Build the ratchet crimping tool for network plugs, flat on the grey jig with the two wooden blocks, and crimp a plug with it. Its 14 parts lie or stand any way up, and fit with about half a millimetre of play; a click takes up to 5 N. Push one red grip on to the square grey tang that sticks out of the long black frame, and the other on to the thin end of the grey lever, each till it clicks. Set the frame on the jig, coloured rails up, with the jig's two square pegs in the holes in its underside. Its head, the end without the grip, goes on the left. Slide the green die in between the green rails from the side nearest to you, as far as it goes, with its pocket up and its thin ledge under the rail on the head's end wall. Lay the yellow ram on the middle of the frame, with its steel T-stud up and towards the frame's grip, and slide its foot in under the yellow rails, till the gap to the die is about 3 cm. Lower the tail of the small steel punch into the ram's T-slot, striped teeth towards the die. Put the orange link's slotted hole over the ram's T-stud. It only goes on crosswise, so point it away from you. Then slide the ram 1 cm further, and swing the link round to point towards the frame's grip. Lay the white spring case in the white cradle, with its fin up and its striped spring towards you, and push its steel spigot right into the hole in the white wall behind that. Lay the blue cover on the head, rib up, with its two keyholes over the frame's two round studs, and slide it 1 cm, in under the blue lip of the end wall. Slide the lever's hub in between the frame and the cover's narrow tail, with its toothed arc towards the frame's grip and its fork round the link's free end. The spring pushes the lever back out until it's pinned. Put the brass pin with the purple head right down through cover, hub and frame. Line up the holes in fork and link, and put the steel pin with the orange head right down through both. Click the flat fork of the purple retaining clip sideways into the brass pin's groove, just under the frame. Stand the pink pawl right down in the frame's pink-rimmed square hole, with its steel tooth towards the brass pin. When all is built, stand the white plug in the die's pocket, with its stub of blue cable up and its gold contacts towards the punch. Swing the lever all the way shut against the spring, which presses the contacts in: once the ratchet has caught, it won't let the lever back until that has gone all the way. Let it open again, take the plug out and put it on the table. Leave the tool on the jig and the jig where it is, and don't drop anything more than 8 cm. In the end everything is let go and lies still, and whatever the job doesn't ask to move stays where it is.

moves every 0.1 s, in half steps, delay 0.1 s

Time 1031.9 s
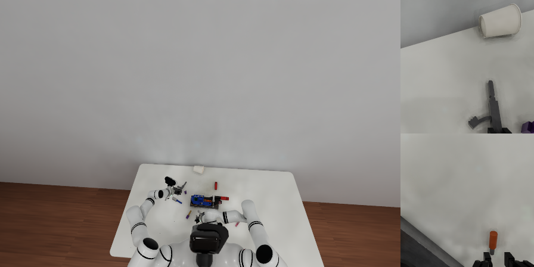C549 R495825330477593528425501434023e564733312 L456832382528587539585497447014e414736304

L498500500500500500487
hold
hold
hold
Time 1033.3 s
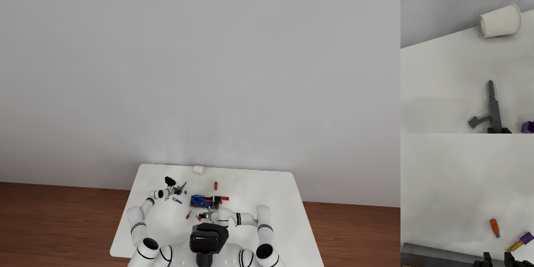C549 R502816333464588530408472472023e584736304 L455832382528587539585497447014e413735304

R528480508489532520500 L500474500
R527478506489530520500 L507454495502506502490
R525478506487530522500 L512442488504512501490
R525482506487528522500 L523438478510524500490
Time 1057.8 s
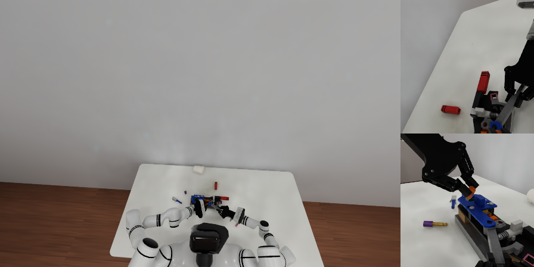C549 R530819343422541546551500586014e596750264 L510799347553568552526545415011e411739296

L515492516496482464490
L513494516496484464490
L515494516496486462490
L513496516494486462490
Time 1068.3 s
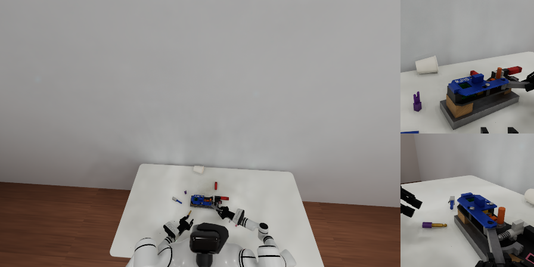C549 R529819342423541549554500584014e595751261 L478817324550549572583498444033e412742236

L452518463493490507500
L458516468495492507500
L465514473495492505500
L470512476497494505500
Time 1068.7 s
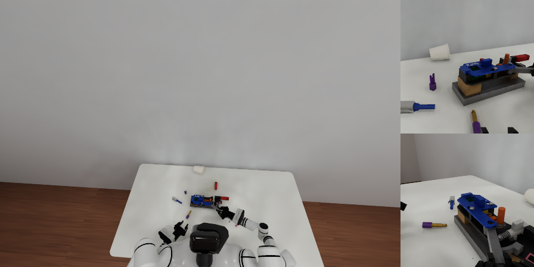C549 R529819342423541549554500584014e595751261 L470820317543554572586498450033e412738230

L480508487
L482506489498496502500
L484504490
L484506490498496502500
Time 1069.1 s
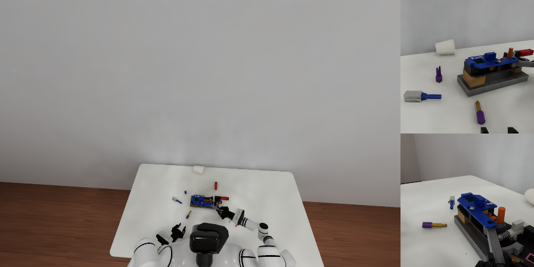C549 R529819342423541549554500584014e595751261 L467821314541555573588499452033e413737227

L487506492
L487506492498498502500e494494499
L487504492
L489504492498498502500
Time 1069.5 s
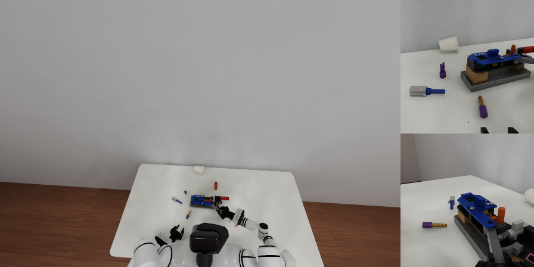C549 R529819342423541549554500584014e595751261 L464822312539557573588500453033e413736226

L493504495
L496502499
hold
hold
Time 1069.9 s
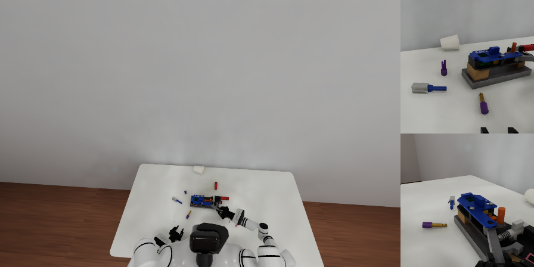C549 R529819342423541549554500584014e595751261 L464822312538557573589500454033e413737227

L510510527
L524520551
L535522565
L532520560
L526514547
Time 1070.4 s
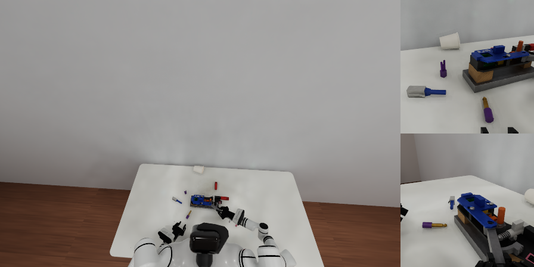C549 R529819342423541549554500584014e595751261 L468827322538558573589500454033e415742232

L522512537
L517512532
L515512528
L509506517
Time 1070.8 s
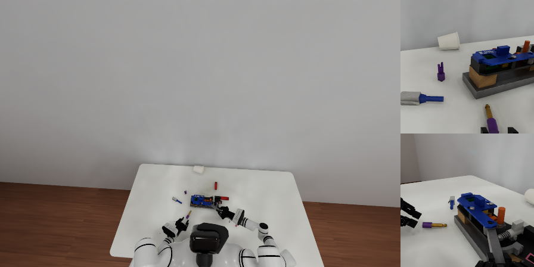C549 R529819342423541549554500584014e595751261 L472829328538557573589500454033e418747236

L508506513
L506510513
L506510513
L506506513
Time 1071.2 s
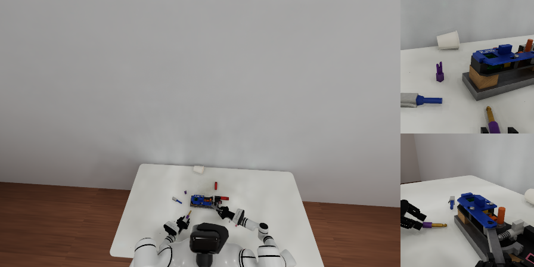C549 R529819342423541549554500584014e595751261 L473831330538558573589500454033e419749239

L506506513
L506508513
L506504511500500500495
L503500508500500498495
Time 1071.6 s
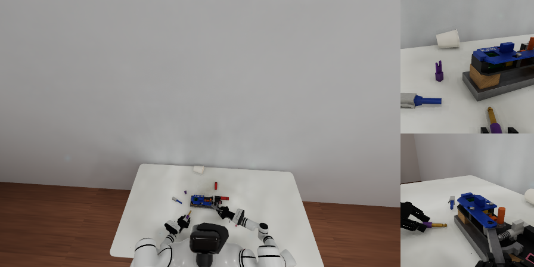C549 R529819342423541549554500584014e595751261 L474832332538557573589500454032e420750241

L501500504500500500488
L500502502500500500491
L500500500500500500493
L500500502
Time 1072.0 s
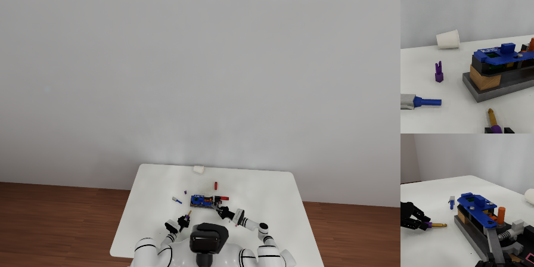C549 R529819342423541549554500584014e595751261 L474832332538557572589500454021e420750241

L500500502500500500479
L500500502500500500480
L500500500500500500485
L500500500500500500485
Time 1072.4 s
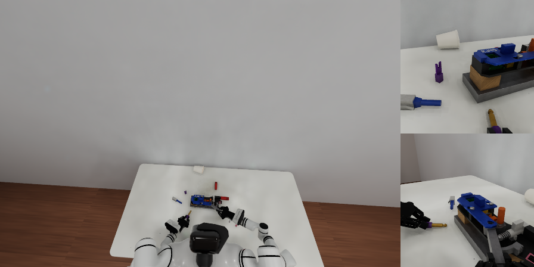C549 R529819342423541549554500584014e595751261 L474832333538557573589500454015e420750241

L500500500500500500485
hold
L500486500
L500472500
L502454502503504506490
L504444501502506514490
L511444504505512521490
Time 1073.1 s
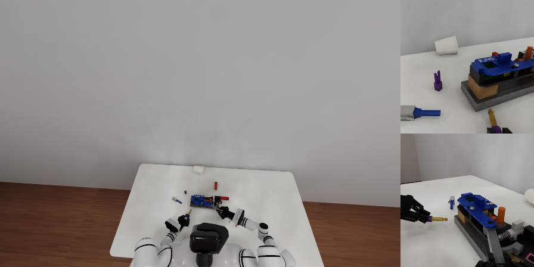C549 R529819342423541549554500584014e595751261 L475823333538558572587504451015e419748238

L513452504509518529490
L515460504509520531490
L517458505509520531490
L517462507507520531490
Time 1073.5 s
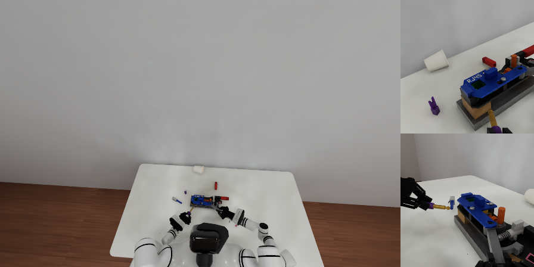C549 R529819342423541549554500584014e595751261 L478814335534561571576526441015e419746235

L522462509507520529490
L522464509507522529490
L524464508509522529490
L522464511509524529490
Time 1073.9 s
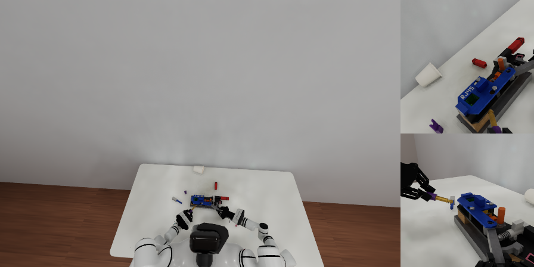C549 R529819342423541549554500584014e595751261 L482807336531565569559544432015e418748239

L522466513507524529490
L523468517509524529490
L525468520509524529490
L527466528507524529490
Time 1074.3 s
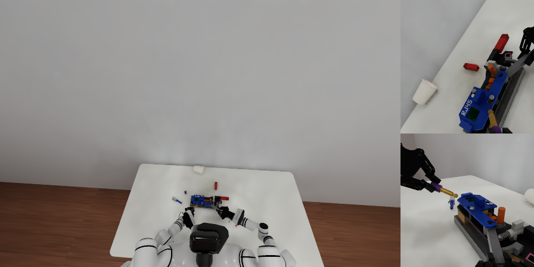C549 R529819342423541549554500584014e595751261 L485802339528569567536558427016e418752250

L532462537506524527490
L532466535506526527490
L531470528506528527490
L530474522506526527490
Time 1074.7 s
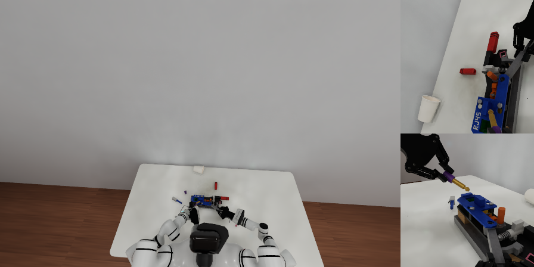C549 R529819342423541549554500584014e595751261 L490796346524572565506566425015e422755272

L529476518506526527490e516486603
L529480514504526526490e514478603
L522480513507528529490
L522482509505528530490
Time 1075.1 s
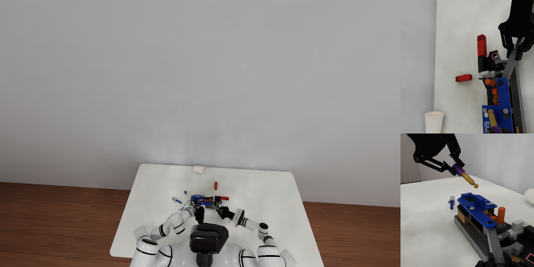C549 R529819342423541549554500584014e595751261 L494793348521574563483567427015e426752288

L525484506504528528490
L525486504504528526490e526462575
L523488502502528526490e526456575
L519490503504528528490
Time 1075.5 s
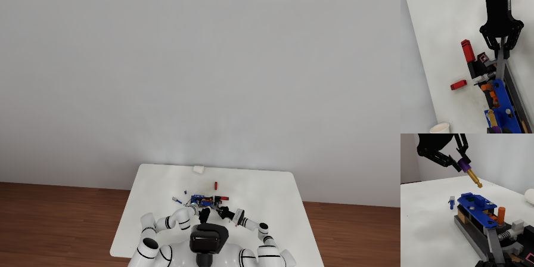C549 R529819342423541549554500584014e595751261 L499791348519577560457562434015e432747301

L521490503504528528490
L522494499502528528490
L522494499502528526490e534454549
L522494497502530524490e532450548
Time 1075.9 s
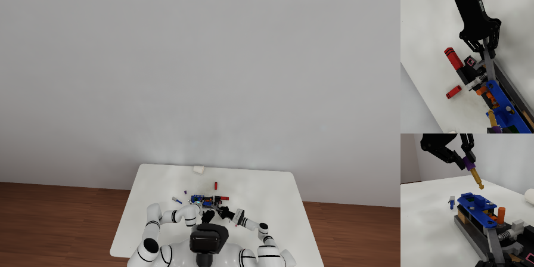C549 R529819342423541549554500584014e595751261 L502790348515580558434552446015e439740311

L518494501502530526490
L520498501502528526490
L522500501502528526490
L524502498500530524490
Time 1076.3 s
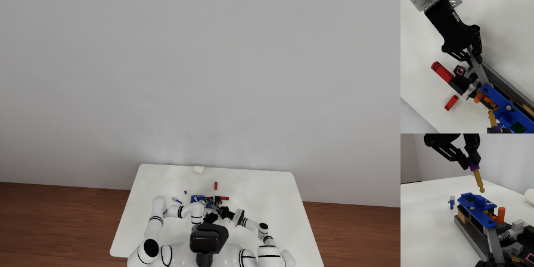C549 R529819342423541549554500584014e595751261 L506790348512582556415538462015e446731318

L522502499500530524490e537452527
L522504501500530524490e538450524
L520502509500530524490
L522506509500528524490
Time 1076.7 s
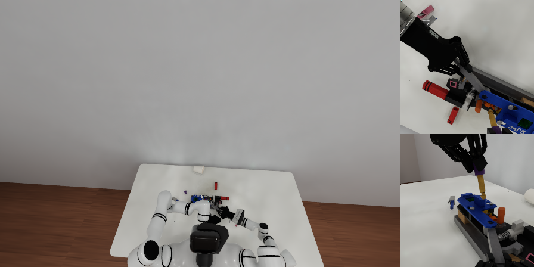C549 R529819342423541549554500584014e595751261 L510791348509584553404521482015e454724321

L523508504500530524490
L523510502499528520490
L519512505499526518490e533466505
L515514506499520516490e529468505
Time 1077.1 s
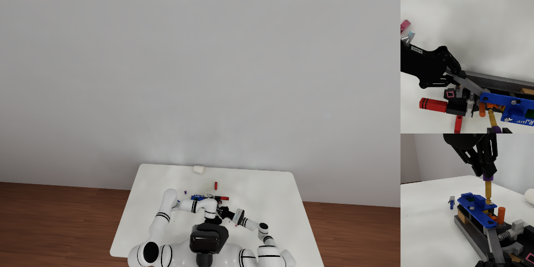C549 R529819342423541549554500584014e595751261 L514794349505586551400505502015e461719322

L513508508498516512490
L509512505499510506490
L504516499
L502516500
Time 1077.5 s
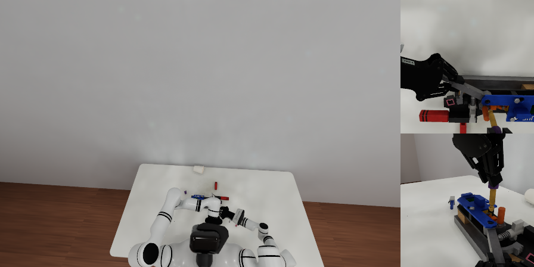C549 R529819342423541549554500584014e595751261 L515796350504587550400500509015e464716322

L500516500e506492501
L500516500e506488501
L503508504
L501504504
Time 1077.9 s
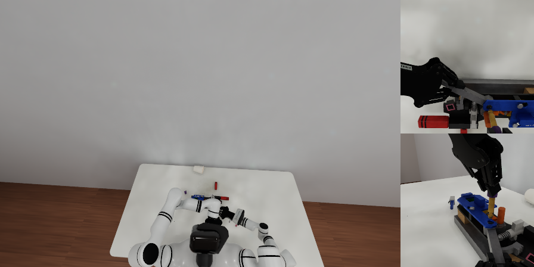C549 R529819342423541549554500584014e595751261 L516799350504587550400500509015e465716322

hold
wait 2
L500506500502502502490
L500510498
L500514498
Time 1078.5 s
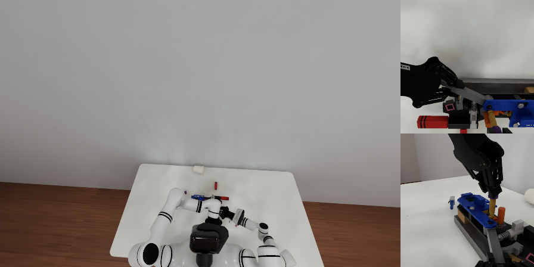C549 R529819342423541549554500584014e595751261 L516800350504586551400499510015e465716322

L500514500502498500490
L498514500
L502514500e504490501
L500514500e505486503
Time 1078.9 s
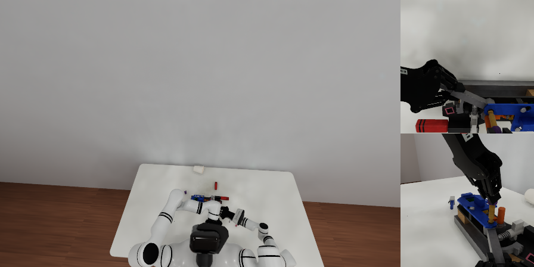C549 R529819342423541549554500584014e595751261 L515803350504586551400499509015e466717322

L503508504
L500506502
hold
hold
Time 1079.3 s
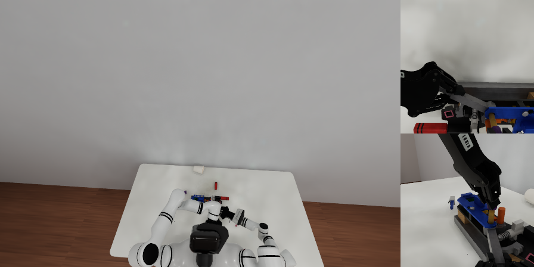C549 R529819342423541549554500584014e595751261 L515804350504586551400499509015e466716322

hold
L500506500
L500514500
L500518500
L500520498
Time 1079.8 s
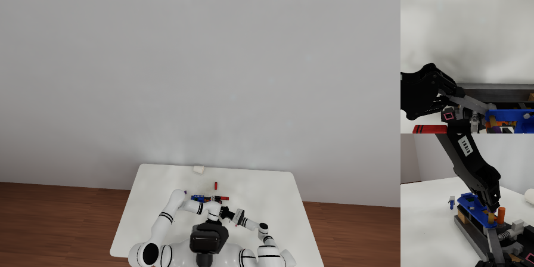C549 R529819342423541549554500584014e595751261 L515806350504586551400499509015e467717321

L500512498498500500514
L500504498498500500507e503490504
L500500500500500498506e501488504
hold
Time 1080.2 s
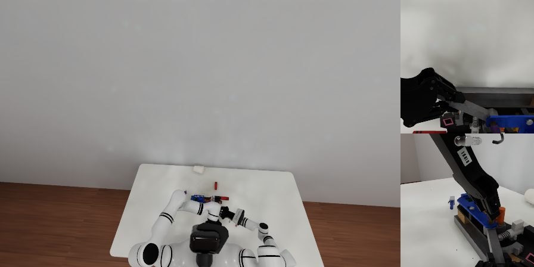C549 R529819342423541549554500584014e595751261 L515808350504586551400500509023e467717321

hold
hold
L500484500
L500470500
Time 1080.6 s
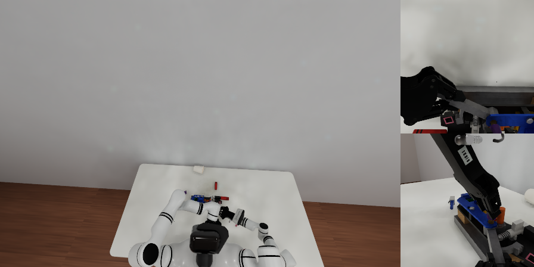C549 R529819342423541549554500584014e595751261 L515807350504586551400500509023e467716322

L502470512
L501478522
L501488518500500500483
L501494506500500500483e505486503
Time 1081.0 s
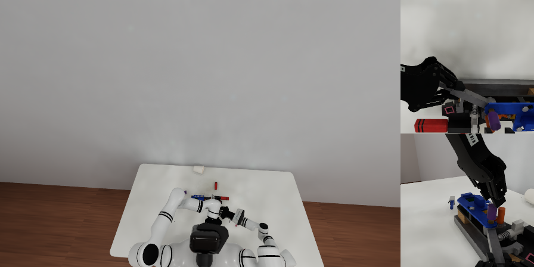C549 R529819342423541549554500584014e595751261 L516803352504586551400499510016e466713323

L500498500500500500490e504488501
hold
hold
hold
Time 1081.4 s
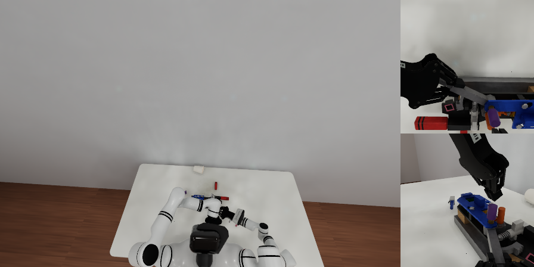C549 R529819342423541549554500584014e595751261 L516802353505586551400500510003e467712323

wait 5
L500508502
L502516502
L500512502
L502512498
L500514500
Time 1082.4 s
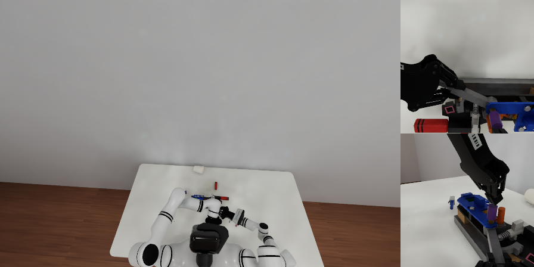C549 R529819342423541549554500584014e595751261 L516804353505586551400500510003e467713322

L500514500
L500512500e508496499
L500514500e508496499
L502510500
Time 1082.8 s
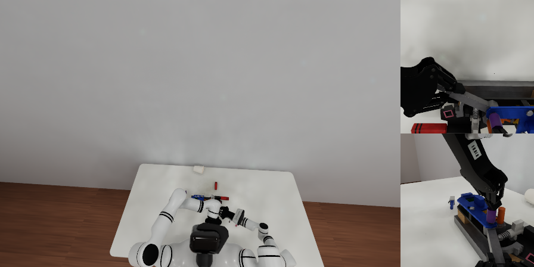C549 R529819342423541549554500584014e595751261 L516807353505586551400500510003e468713322

L500508500
L500504500
hold
L498504498
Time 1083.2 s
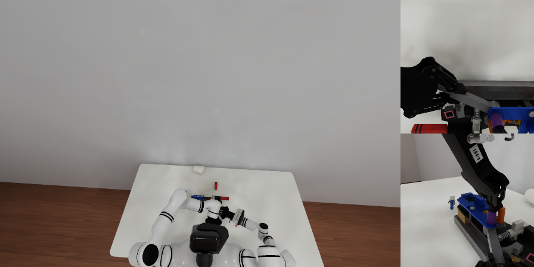C549 R529819342423541549554500584014e595751259 L516808353505586551400500510002e468713322

L500504498
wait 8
R497500496500508500490
R495500493500514500490
R494502491500520502490 L497502496
R493502491500522502490 L497502496
R493500491498520500490 L497502496
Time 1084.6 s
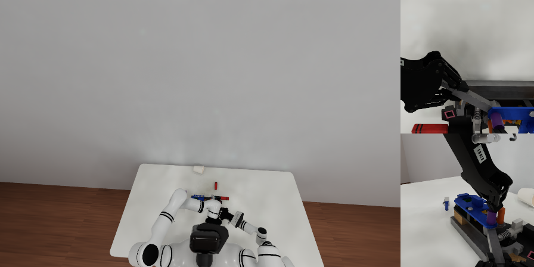C549 R528819341429540558563500577014e592752252 L516808353505586551400500510002e468713322

R493500493498518500490 L498504498
R497502494500510500514 L498502498
R498502498500504500512
R500502498500500500510
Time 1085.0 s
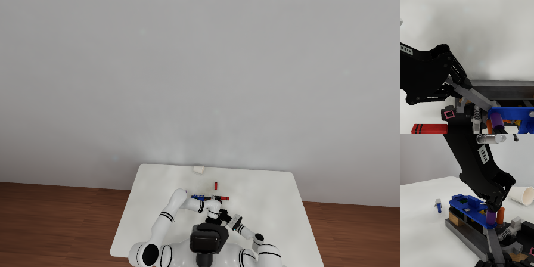C549 R528819341435541564570500572024e589752246 L516808353505586551400500510002e468714322

R495500495
R493500495
R493500495
R493500495
R495488497
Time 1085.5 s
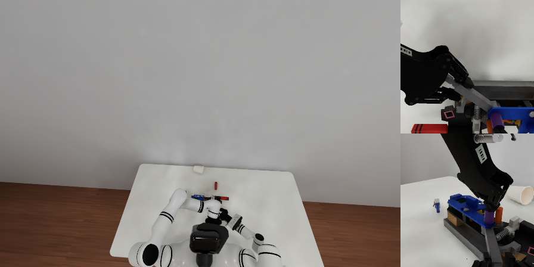C549 R527819340434541563569500572025e590752246 L516808353505586551400500510002e468714322

R498478498
R504462501
R506454499
R506470501
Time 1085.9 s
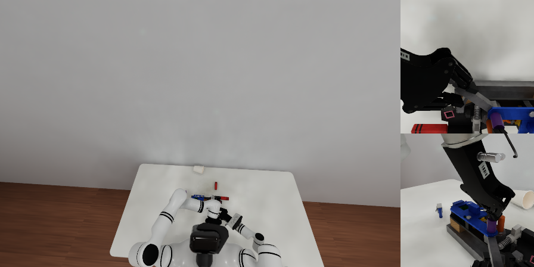C549 R526812340433540563569501572025e592750245 L516808353505586551400500510002e468714322

R506492501
hold
hold
hold
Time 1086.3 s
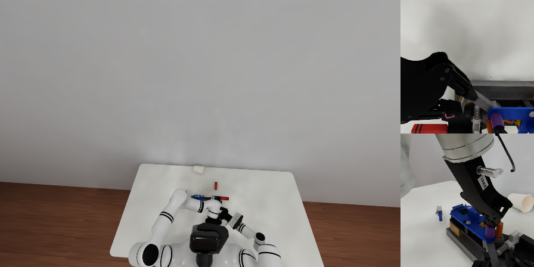C549 R527811340434541563569500572025e594749244 L516808353504586551400499510002e468713322

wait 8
L500488498
L500474498
L500456502
L501446506
L501464506
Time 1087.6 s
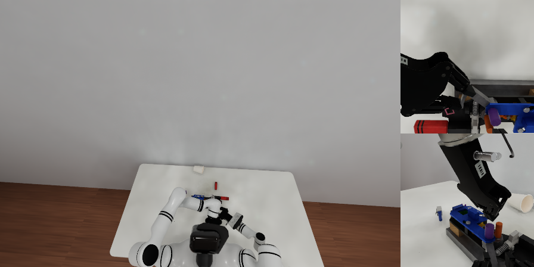C549 R527811340434541563569500572025e594749244 L516801352504586550400499509002e467710323

L501484506
L501496504
L501496504
L501496504
L502496502
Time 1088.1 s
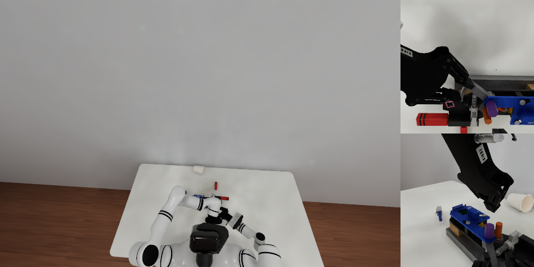C549 R527811340434541563569500572025e594749244 L516800353504586551400499509002e467708324

hold
hold
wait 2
L480506513498510500506
L461512524496522503506
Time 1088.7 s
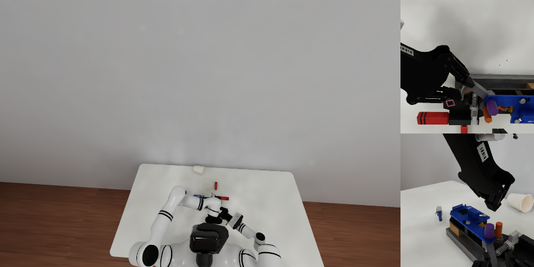C549 R527811340434541563569500572025e594749244 L516800353507586550401500514003e463708324

L437518538496528503507
L438518540494530501505
L454512530496516501500
L456510527498516500505
